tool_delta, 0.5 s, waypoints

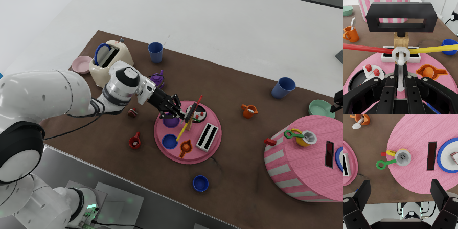R 488 472 220, -1 100 5, 90 3 -44, 88. L 42 732 345, 80 42 -43, -48 -1 -88, 10. Camera 859, -1 90 43, 100 1 0

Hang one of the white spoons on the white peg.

R500500500 L500500500500500500513
